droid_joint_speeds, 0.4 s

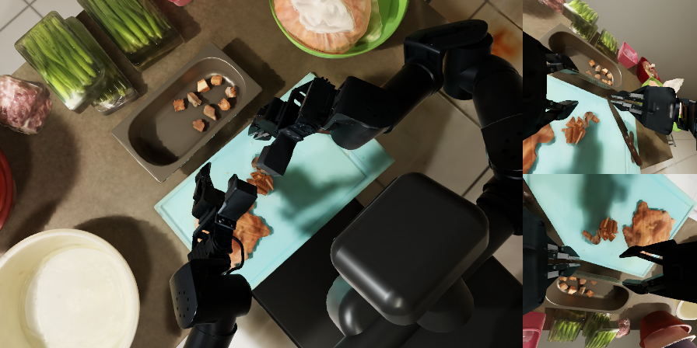R joints -43 -43 70 -137 35 61 68, 385 -47 117, 35 35 -87, 85 27 45, 8. L joints -3 48 -34 -148 0 60 -23, 370 79 113, 57 -55 -61, -82 -38 -43, 57. Camera 206 108 1012, 11 -11 -99, -68 -73 0

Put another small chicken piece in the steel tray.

[0.74, -0.06, -0.58, -0.26, -0.18, 0.17, -0.59, 0.91, -1.02, 0.04, -0.90, 0.13, -0.33, 0.30, -0.59, 0.54]
